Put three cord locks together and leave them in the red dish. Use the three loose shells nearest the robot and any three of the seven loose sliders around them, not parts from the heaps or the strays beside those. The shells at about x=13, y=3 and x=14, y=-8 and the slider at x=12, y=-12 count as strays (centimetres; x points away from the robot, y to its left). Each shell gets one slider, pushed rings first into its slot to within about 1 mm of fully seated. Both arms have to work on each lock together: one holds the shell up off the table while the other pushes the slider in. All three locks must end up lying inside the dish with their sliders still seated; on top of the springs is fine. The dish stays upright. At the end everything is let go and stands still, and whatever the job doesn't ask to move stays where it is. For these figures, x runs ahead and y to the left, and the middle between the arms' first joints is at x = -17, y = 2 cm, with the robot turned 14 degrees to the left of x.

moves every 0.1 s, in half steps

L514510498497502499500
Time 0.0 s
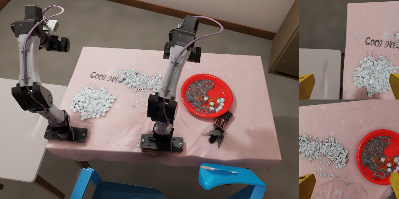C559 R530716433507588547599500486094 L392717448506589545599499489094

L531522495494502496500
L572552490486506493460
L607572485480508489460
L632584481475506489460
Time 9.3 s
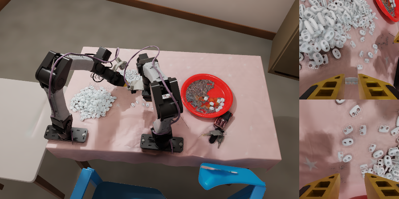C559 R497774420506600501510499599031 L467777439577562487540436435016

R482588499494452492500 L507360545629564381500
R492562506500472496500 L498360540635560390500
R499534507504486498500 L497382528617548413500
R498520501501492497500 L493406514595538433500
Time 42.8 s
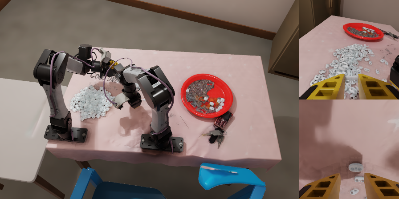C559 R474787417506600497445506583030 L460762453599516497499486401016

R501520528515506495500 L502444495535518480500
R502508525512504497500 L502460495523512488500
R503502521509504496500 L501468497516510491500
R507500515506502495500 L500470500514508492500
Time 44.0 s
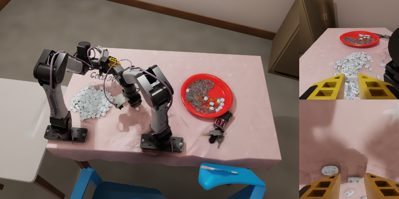C559 R475789420509600503446502584030 L460756453599509492492499400016

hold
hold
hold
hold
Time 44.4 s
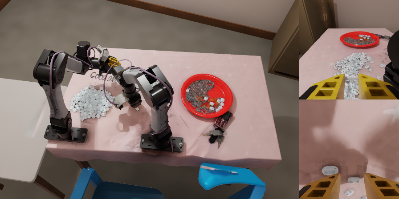C559 R475789420509600503446502584030 L460755453599509492492499400016

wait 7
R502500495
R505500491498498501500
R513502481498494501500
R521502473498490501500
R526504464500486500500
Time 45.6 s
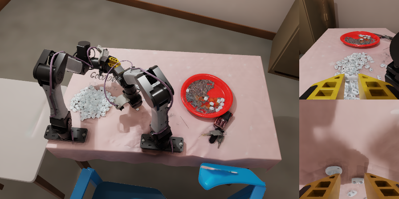C559 R475789419509600503445502584030 L460755453599509492492499400016

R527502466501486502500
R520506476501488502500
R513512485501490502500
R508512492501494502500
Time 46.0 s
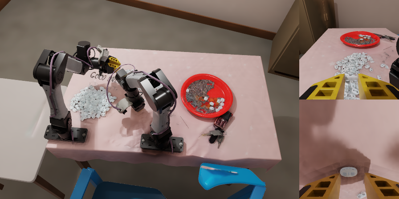C559 R478790415509600503441503581030 L460755453599509492492499400016

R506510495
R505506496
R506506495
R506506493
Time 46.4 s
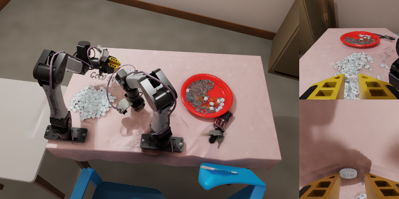C559 R478791415508600504440502580030 L460755453599509492492499400016

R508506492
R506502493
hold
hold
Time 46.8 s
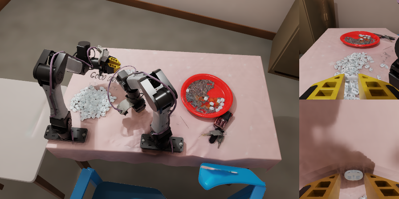C559 R479792414509600504440502580030 L460755453599509492492499400016

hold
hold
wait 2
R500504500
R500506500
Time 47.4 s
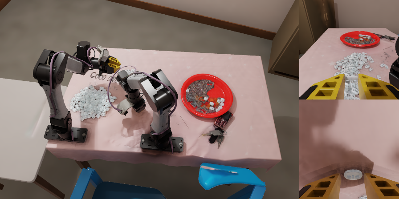C559 R479791414508600504440502580030 L460755453599509492492499400016

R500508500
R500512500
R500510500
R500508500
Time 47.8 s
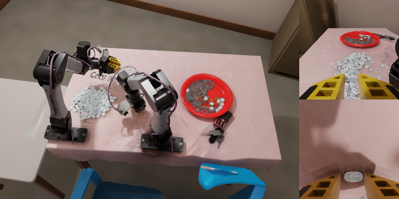C559 R479792414508600504440501580030 L460755453599509492492499400016

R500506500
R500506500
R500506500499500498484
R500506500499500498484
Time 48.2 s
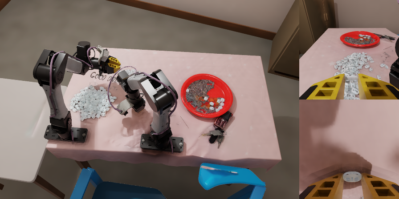C559 R479792414507600505440501580021 L460755453599509492492499400016

R502506499497500499491
R502506499497500499494
R501506497497500499494
R501506497499500498494
R502506499499500498504
R502506499
R502502499
R502498499
R502478499498502501500
R502460499499504503500
R505432502497524523500
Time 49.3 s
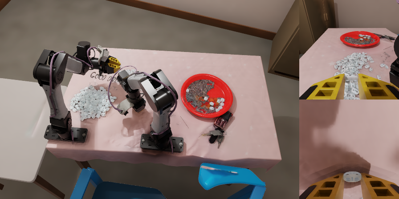C559 R480791414507600503441502581020 L460755453599509492492499400016

R504408509501544546500
R506404513499566572500
R500414511497578591500
R496434506492578604500 L503500497500502500500
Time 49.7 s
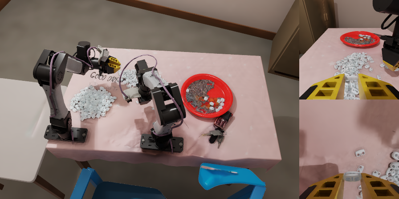C559 R485778418475596510477484596020 L460755453599509492492499400016

R487446501492574615500 L504500494
R478444514499564625500 L529500463500516500500
R475432527508558632500 L554500430500528500500
R472420541517544637500 L583498391500544500500
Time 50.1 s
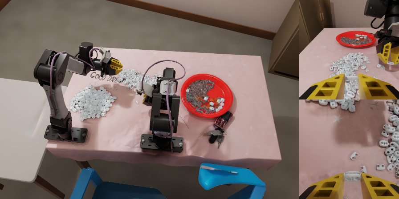C559 R488776418439576523522489597020 L463756450599510489489498401016

R474412549527532639500 L599496364500554500500
R466414552530516620500 L588496378500548500500
R464416551533504599500 L572494402501538497500
R470418546535496563500 L547490444501522497500
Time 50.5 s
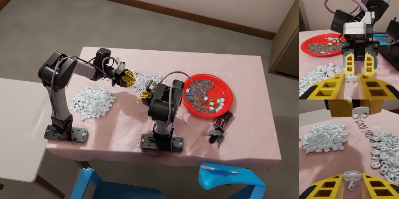C559 R485772423414527542546507589020 L479757428592510461461498408016

R472424541532492538500 L531490475503510497500
R477436528527492525500 L516492493
R481444517522492514500 L513496499
R491448515521494508500 L507498501
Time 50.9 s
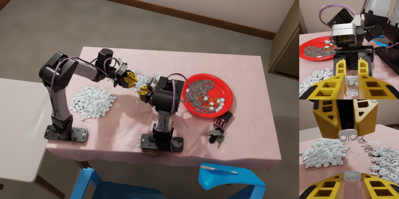C559 R482769426411513543544508589020 L481755426591510460459499409016

R496456511521494502500 L507500501
R495468504513494501500 L506502499
R495478502511494500500 L506502499
R495480502509496500500 L506502499
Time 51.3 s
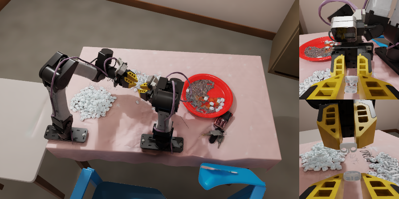C559 R482766427410510543543505590020 L481755426591510460460499409016

R495484504507496501500 L506502499
R497488503506498499500 L504502500
R499494503 L503504503
R499496503 L502504504
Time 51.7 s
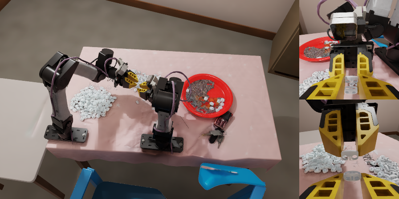C559 R482764427410509542542503591020 L482755426591510459459499409016

L502502504
hold
L501496502
hold
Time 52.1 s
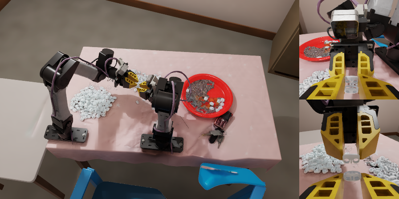C559 R482764427409509541542502591020 L482755426591510459459499409016

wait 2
L500502500
L500506500
R501500502 L502510499
L502516499
L501514497
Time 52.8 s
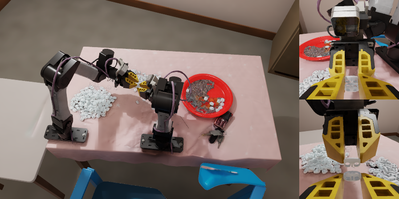C559 R482763428409509542542501591020 L482757427591510459459499409016

L501512497
L500508496
L499508494
L499506494
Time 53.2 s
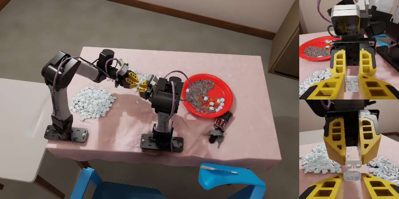C559 R482763428410509542542502591020 L482757427591509460459500409016

L499508494
L498508495
L498508495
L496506495
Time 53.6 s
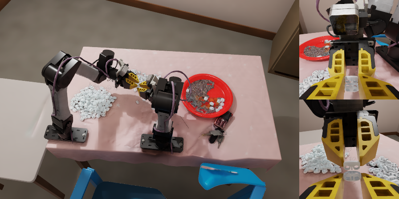C559 R482764428410509542542502591020 L482757426591510459459500409016

L499504498
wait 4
L500502500
L500504500
L500508500
L500512500
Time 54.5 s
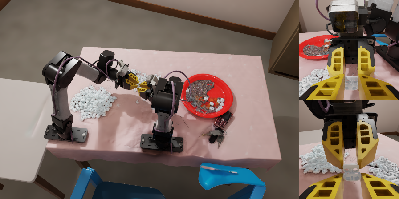C559 R482764428410509542542502591020 L482758426591510459459499409016

L500516500
L500520500
L499520498
L499518498
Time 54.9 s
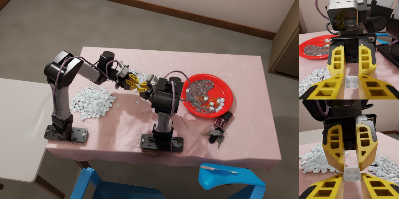C559 R482764428410510543543503590020 L483760427591509460459502409016

R499496498 L497510497
R499494498 L497504497495500502500
R499494498 L497502497494500505500
R499494498 L497500497494500505500
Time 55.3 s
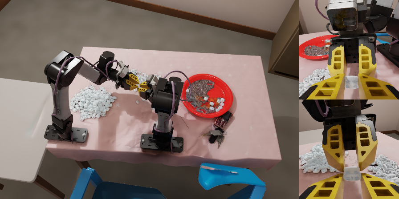C559 R482764428410510543543504590020 L483760427591509460459502409016

R499496498 L497500497495500504500
R499494498 L497500497495500504500
R499494498 L498500496495500504500
R499496498 L497500497495500504500
R499496498 L497498497495500502500
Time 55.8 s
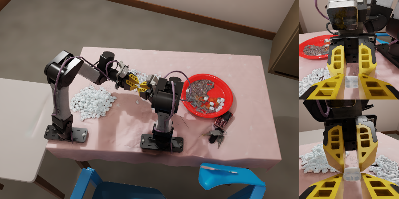C559 R482764428410510542542504590020 L482760426591509459459501409016

hold
hold
hold
hold
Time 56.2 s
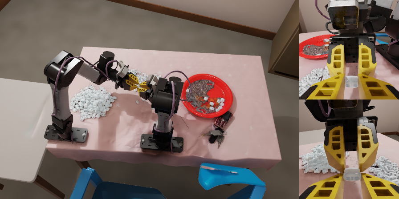C559 R482764427410509542542502591020 L482760426591509459459500409016

hold
hold
hold
L500500500500500500515
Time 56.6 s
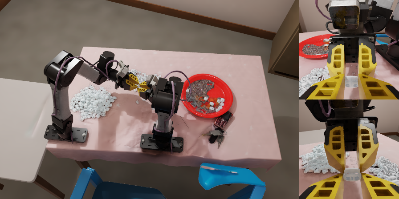C559 R482764427409509541542502591020 L482760426591509459459499409018

L500500500500500500515
L500498500500500500510
L499496498
L501486497
